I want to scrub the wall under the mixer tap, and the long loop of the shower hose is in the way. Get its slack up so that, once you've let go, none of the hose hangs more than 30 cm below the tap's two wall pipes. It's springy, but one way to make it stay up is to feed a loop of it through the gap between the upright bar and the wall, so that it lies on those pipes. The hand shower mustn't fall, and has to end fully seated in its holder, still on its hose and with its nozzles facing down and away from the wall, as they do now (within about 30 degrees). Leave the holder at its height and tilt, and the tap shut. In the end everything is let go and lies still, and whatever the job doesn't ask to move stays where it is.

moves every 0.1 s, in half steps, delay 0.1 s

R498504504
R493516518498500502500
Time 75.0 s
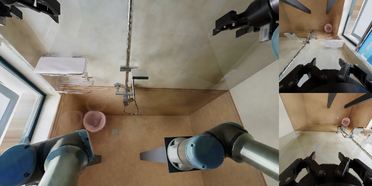C562 R588573353500589546400502496088 L437570343496587549400500493088

R486536539496502504500
R478560561492502505500
R475584577490502507500
R475608589485502511500
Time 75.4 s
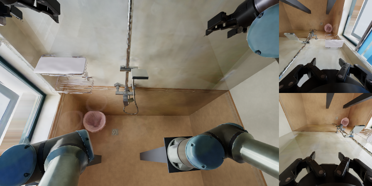C562 R584582363498590543400499497088 L437570343496587549400500493088

R478632595485504513500
R484656597483504515500
R492680594483506517500
R501700584481506519500
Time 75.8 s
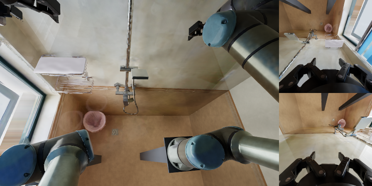C562 R581609380490594533401490500088 L437570343496587549400500493088

R510718569481508521500
R521732549483508523500
R528742526482510525500
R534744500482510525500
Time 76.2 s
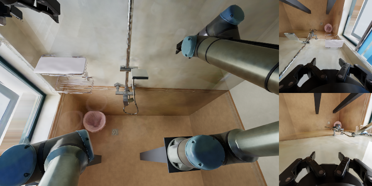C562 R584650391478595524403476507088 L437570343496587549400500493088

R536740472484510527500
R535732446486510527500
R531718422486512529500
R524700403486512527500
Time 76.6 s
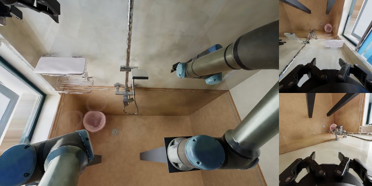C562 R590693383464592517409461516088 L437570343496587549400500493088

R517678389490512527500
R509656378492512528500
R502630374492514528500
R494608377494514526500
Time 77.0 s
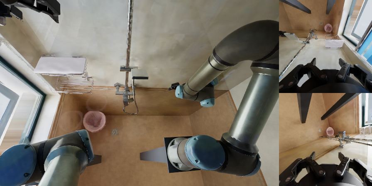C562 R593722362449585515419447526088 L437570343496587549400500493088

R487586383495512522500
R482566395497510520500
R482548409497508516500
R485534425499508514500
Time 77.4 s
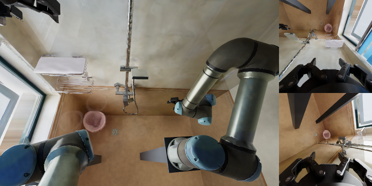C562 R590735342440578517429438533088 L437570343496587549400500493088

R487522445499506510500
R492512465500504506500
R495506486
R498502496
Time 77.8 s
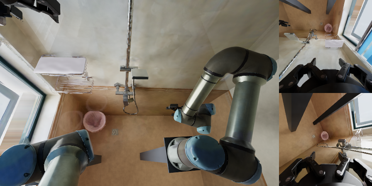C562 R588738335437575518432435535088 L437570343496587549400500493088

hold
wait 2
R500508506502498500500
R499532524506492494500
R495566548515484487500
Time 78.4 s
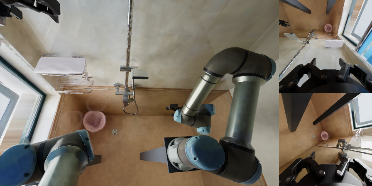C562 R588739335437575519432435534088 L437570343496587549400500493088

R488600571523474479500
R479628587530468476500
R466650600536462472500
R450666601542458471500
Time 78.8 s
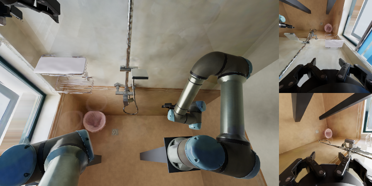C562 R585761351445581521419442508088 L437570343496587549400500493088

R434674598548456469500
R421676585552454471500
R410670567554456471500
R403658544556456473500
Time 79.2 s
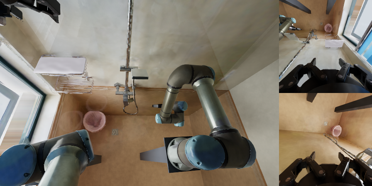C562 R573789366452582532413459473088 L437570343496587549400500493088

R402640522556460475500
R410622500553462481500
R421600481551466485500
R434580468547470489500
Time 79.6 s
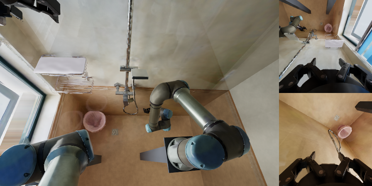C562 R554816370452573549422490439088 L437570343496587549400500493088

R448560461541476490500
R460542461532480494500
R474528466524486495500
R485514479516492497500
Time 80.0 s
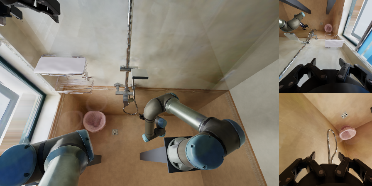C562 R546825363448563558431508428088 L437570343496587549400500493088

R495506490508496498500
hold
hold
hold
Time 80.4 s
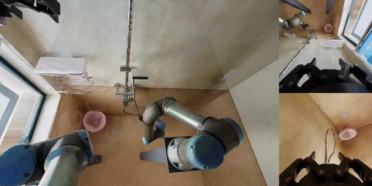C562 R545826362447561559432511428088 L437570343496587549400500493088

hold
R496510508
R483528523
R465548544
R453556555
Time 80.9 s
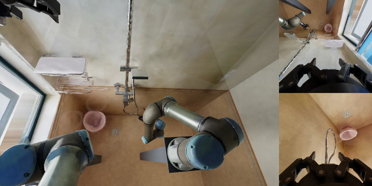C562 R544829364448561559432511428088 L437570343496587549400500493088

R453552555
R466534538
R483516517
R496504504
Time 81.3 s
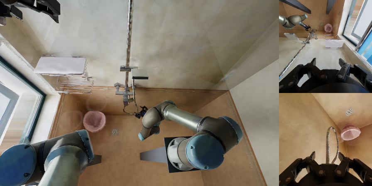C562 R536837373448561559432511428088 L437570343496587549400500493088

hold
hold
hold
R500500500500500498460
R500500500500500498460
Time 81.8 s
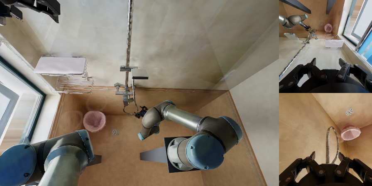C562 R536837373448562559432511428087 L437570343496587549400500493088

R500500500500500500460
R498496504500500502460
R498498502500500500460
R502502498500500498460
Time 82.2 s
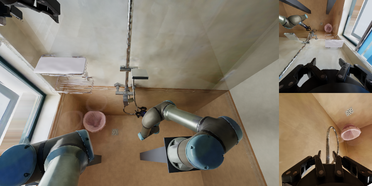C562 R536837373448562559432511428034 L437570343496587549400500493088

R498498502502500500467
R500498502500500500483
R500500498500500500486
R502500500500500500486
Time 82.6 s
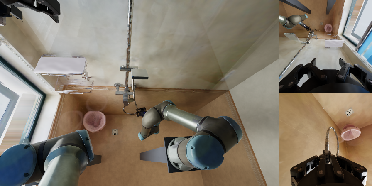C562 R536837373448562559432512428014 L437570343496587549400500493088

R500500502500500500486
hold
hold
hold
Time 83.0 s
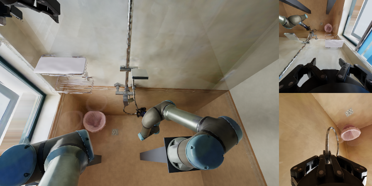C562 R536837373448562559432512428014 L437570343496587549400500493088

hold
R510498505502504500490
R522494507502508500490
R532492508502510498490
R526494504500508498490
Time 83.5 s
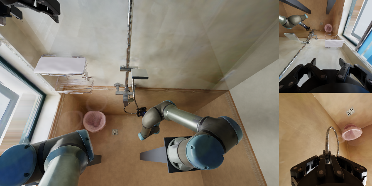C562 R539837374450562561429512430014 L437570343496587549400500493088

R523494509500508498490
R525494512502510500490
R531492514502512500490
R531492514502512500490
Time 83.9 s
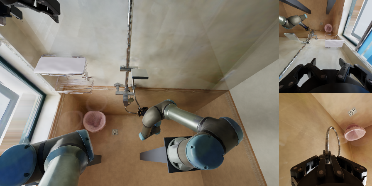C562 R543836376454561564426514434014 L437570343496587549400500493088

R533494510500512498490
R521494509500508500490
R517496513500508500490
R517496519500508500490
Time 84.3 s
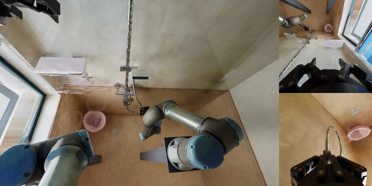C562 R548835377458562567422514439014 L437570343496587549400500493088

R520496525498510498490
R519496523498508498490
R517496519498508498490
R515498517500508498490
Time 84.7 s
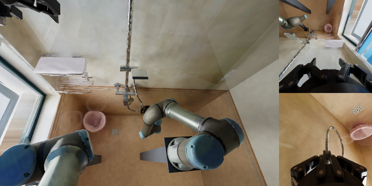C562 R551834381463563568419514443014 L437570343496587549400500493088

R513498513500506498490
R511496513500506500490
R509496511
R509494513500506500490
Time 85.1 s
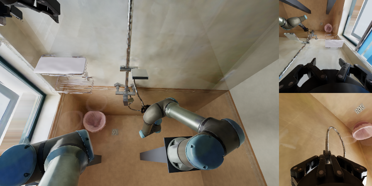C562 R553834384466563569417515446014 L437570343496587549400500493088

R507494512
R507494510500506498490
R505496510
R505496508
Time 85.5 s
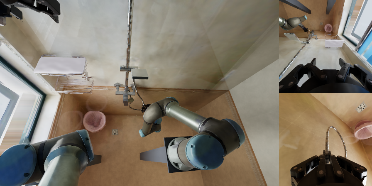C562 R554833385468564570416516448014 L437570343496587549400500493088

R504496508500502500490
R504496506
R506496506500504500490
R504496506
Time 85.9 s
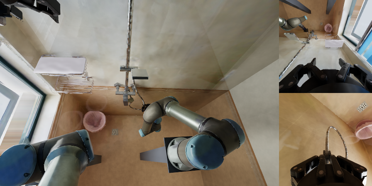C562 R555833387469564571415516449014 L437570343496587549400500493088

R504496506
R502498506500502500490
R504498506
R504498506
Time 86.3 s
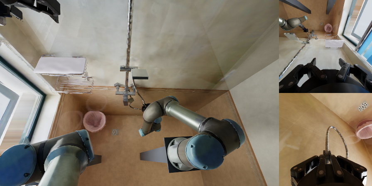C562 R556832388470564571415516450014 L437570343496587549400500493088

R504496504500502500490
R504496504
R504496504
R502496506500502502490
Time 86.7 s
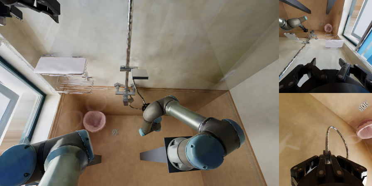C562 R556832388471564571414516451014 L437570343496587549400500493088

R502498506
R502498506
hold
hold
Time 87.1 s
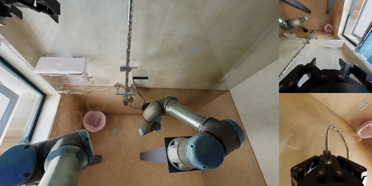C562 R556832389471564571414515452014 L437570343496587549400500493088

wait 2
R509484509502506500490
R519470517502512502490
R529444522506518504490
R531430522510520507490
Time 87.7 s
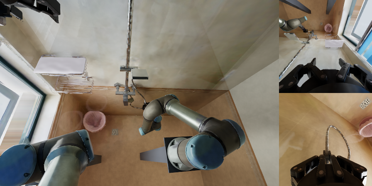C562 R559827391475563574411515457014 L437570343496587549400500493088

R537410516512522507490
R543402513514522507490
R550390509512520501490
R554386509512520497490
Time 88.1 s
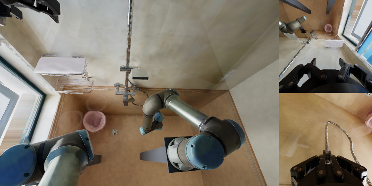C562 R567810393483556581406515471014 L437570343496587549400500493088

R544378507511516491490
R532376504511510487490
R492376500511496485490
R462380498511484485490
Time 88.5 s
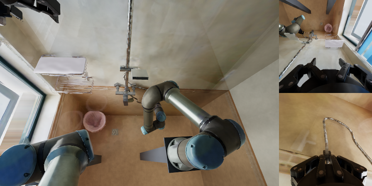C562 R573788394493552585405524478014 L437570343496587549400500493088

R426394497515474489490
R414404499517470489490
R398414500518466493490
R394416499520464493490
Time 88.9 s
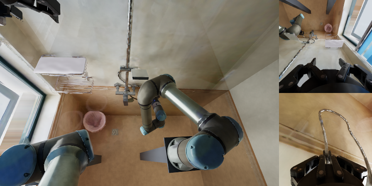C562 R559770393481545588413533464015 L437570343496587549400500493088

R430448500514476497490
R470478500508490498490
R498498500
hold
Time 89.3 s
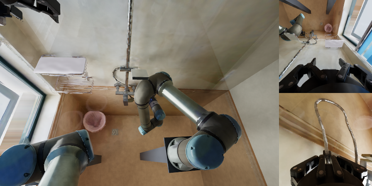C562 R550764393473540588417537458015 L437570343496587549400500493088

hold
hold
R462476498508488498490
R424450497518474497490
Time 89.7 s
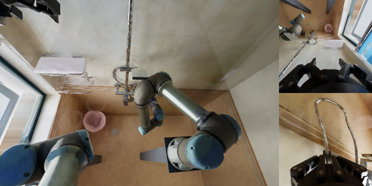C562 R549763393472539588418537457015 L437570343496587549400500493088

R394432495528466496490
R394430495530468498490
R396432490532470498490
R401432488532470498490
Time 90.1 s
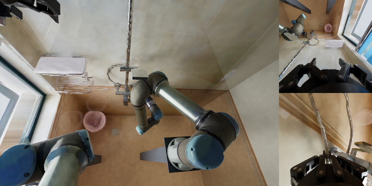C562 R530751392455524586428548449015 L437570343496587549400500493088

R436456492520480499490
R472480498508492500490
R498496502
hold
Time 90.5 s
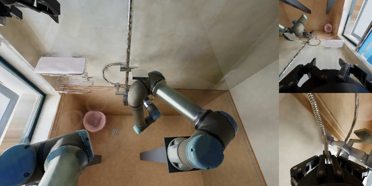C562 R523746391448517584433553448015 L437570343496587549400500493088

hold
hold
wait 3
R498500500500500500530
R500500500500500500530
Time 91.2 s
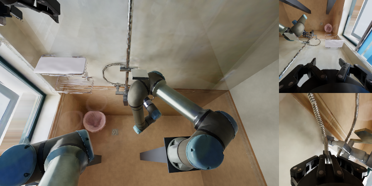C562 R523746391448516584433553448015 L437570343496587549400500493088

R500500500500500500530
R500500500500500500520
R500500500500500500507
hold
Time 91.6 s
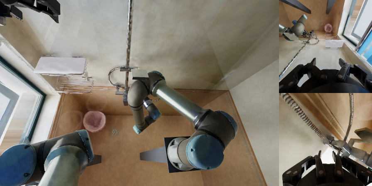C562 R522746391448516584433552448044 L437570343496587549400500493088

hold
hold
hold
hold
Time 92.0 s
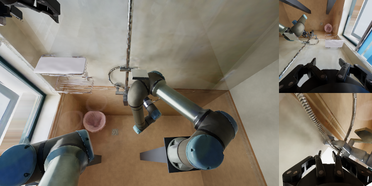C562 R522746391448516584433552448044 L437570343496587549400500493088

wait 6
R516506493498498498500
R554516469490494495500
R600526436479492491500
R626528402470490492500
R623520383466490496500
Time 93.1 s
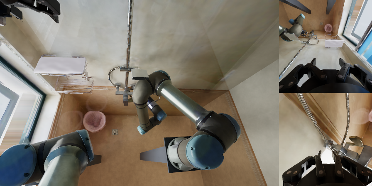C562 R537749381445528579437549439044 L437570343496587549400500493088

R599508384470490500500
R563500416478492503500
R529498460492496502500
R509500491
